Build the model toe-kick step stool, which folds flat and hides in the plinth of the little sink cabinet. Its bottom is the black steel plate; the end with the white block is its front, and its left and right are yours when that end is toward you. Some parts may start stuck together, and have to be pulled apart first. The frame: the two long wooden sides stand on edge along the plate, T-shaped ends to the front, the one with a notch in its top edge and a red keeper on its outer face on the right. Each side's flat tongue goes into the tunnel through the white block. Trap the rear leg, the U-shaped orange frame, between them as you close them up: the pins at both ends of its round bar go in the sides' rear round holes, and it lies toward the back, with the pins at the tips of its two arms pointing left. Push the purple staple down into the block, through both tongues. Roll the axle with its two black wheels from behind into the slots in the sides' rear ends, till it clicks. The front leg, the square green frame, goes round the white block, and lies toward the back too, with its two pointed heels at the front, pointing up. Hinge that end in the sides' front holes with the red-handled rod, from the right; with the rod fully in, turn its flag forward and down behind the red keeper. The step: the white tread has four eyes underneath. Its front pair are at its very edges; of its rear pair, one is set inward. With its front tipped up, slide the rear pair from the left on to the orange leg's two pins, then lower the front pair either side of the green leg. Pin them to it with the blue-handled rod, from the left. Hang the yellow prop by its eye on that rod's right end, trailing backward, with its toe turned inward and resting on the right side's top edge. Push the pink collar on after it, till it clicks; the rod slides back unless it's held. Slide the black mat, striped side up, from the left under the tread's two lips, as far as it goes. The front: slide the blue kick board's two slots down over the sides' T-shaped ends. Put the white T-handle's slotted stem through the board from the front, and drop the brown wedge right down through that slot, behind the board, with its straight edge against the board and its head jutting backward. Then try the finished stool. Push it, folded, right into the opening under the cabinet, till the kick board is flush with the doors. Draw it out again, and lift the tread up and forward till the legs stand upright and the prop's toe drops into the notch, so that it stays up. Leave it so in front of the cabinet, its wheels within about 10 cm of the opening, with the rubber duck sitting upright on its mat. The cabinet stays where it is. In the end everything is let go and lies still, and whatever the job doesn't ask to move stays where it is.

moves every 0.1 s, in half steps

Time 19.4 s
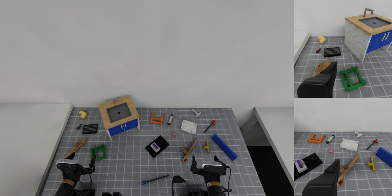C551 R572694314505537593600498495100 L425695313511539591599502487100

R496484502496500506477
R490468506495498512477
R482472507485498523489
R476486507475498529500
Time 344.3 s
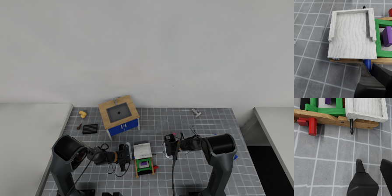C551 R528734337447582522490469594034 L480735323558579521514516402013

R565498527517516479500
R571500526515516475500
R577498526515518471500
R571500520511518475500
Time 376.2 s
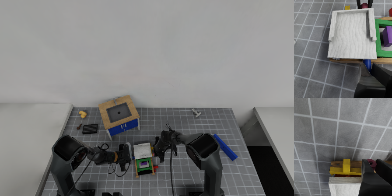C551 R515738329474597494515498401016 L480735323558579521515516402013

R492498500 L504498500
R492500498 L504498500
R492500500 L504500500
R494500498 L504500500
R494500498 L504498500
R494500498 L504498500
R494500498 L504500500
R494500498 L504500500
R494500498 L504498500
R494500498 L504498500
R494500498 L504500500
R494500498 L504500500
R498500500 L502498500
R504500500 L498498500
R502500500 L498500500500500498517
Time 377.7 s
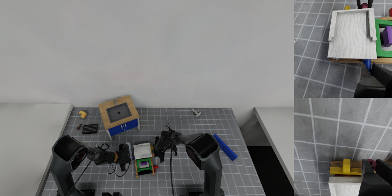C551 R515738329475597494516498401016 L480735323558579521515516402014

L498500500500500498517
L498500500500500498512
R506500502 L496502498
R506500502 L496502498
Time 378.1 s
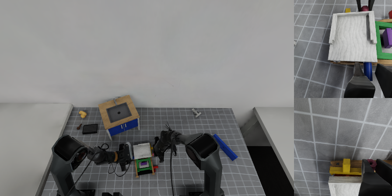C551 R514738329474596494516498401016 L480735323559578522515516402028

R506500502 L496502496
R506500502 L480482491
R506500502 L463460484
R506500500 L441454473500500502500
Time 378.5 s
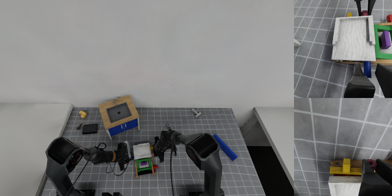C551 R514738329474596494516499401016 L478730323561576523516516403028

R504500500 L424464464502500508500
L416476460503500512500
L412486462505496514500
L408492463507494518500
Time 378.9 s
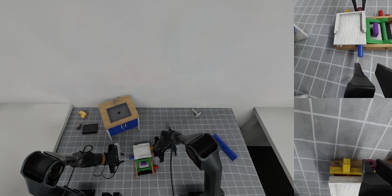C551 R514738329474596494516499401016 L466724318559577525516520403028

L406498461509494520500
L430502471507496516500
L434506499511494519500
L429506526515488525500
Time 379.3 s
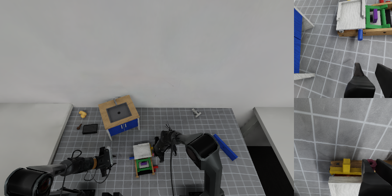C551 R514738329474596494516499401016 L456723316553579532518526405028

L428506534517486527500
L430504544517488529540
L431500556517486529540
L429496568518484531531
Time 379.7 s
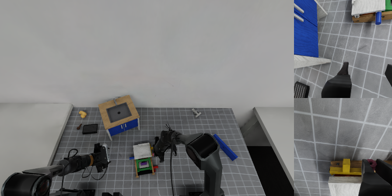C551 R514738329474596494516498401016 L446722324540581543519538410067

L446498551511488523511
L444502545507486524500
L436504547505486526500
L425504556506484532500
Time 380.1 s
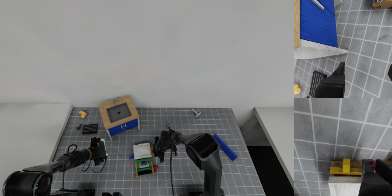C551 R514738329474596494516498401016 L439721333528582551519547414074

L440504539503486526500
L436506533499486526500
L426506534497484528500
L416504540496482532500
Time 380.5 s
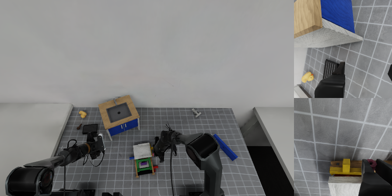C551 R514738329474596494516498401016 L429720341514583555518552417074

L408506535492482534500
L405506529488482535500
L409508521486482533500
L407510513478482531500
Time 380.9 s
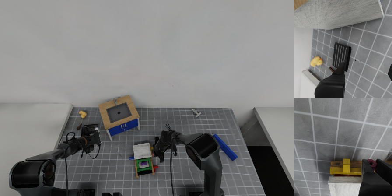C551 R514738329474596494516498401016 L416720347495585552517552416074

L402512507472484531500
L420514498473488525500
L427516488465488518500
L427518482457490516500
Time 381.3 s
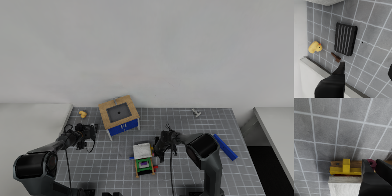C551 R514738329474596494516498401016 L404720350481589540516543411074

L437520481448496507500
L453522478444498497500
L475520489445506485500
L492518500451510474500
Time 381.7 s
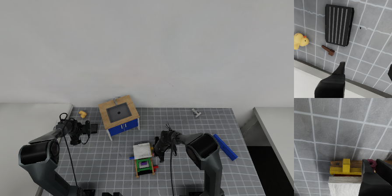C551 R514738329474596494516498401016 L395723352482597516517519403074

L495516524461512472500
L496514542471514473500
L496512546477512477500
L494514538483508485500
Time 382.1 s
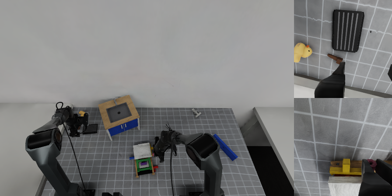C551 R514738329474596494516498401016 L393724362494600506512506401074

L493514528485506489500
L493514518488504493500
L495512512490504493500
L498510506490502493500
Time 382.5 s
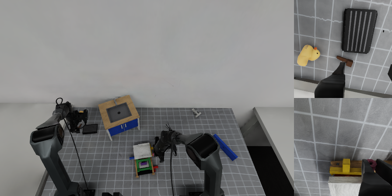C551 R514738329474596494516498401016 L391726369497600504511504401074

L500508502490502495500
L500506500490502495500
L502506498492502494500
L500506498492502494500
